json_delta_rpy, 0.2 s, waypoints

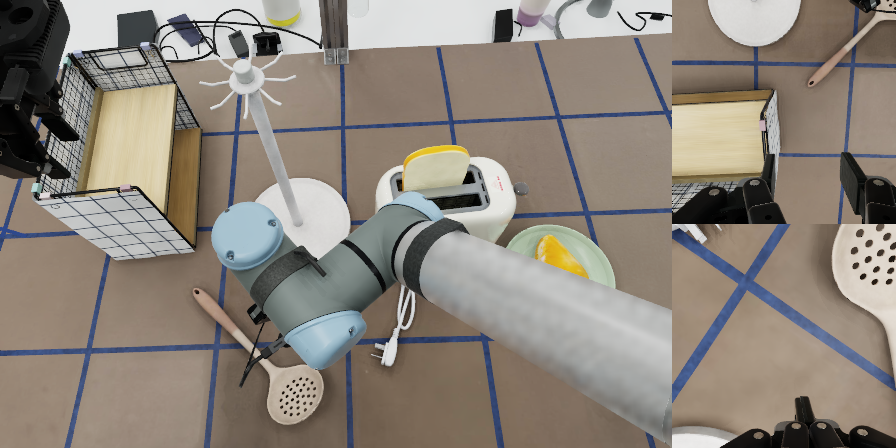R 365 91 71, 0 0 -100, -58 82 0, 0. L 458 301 413, 0 0 -100, -100 -2 0, 48. Camera 173 -21 803, 42 4 -90, -2 -100 -6

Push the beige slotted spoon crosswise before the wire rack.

{"right": {"position": {"x": -18.6, "y": 7.4, "z": 1.0}, "rotation": {"roll": 0.0, "pitch": 0.0, "yaw": -3.5}}, "left": {"position": {"x": 0.0, "y": 0.0, "z": 0.3}}}
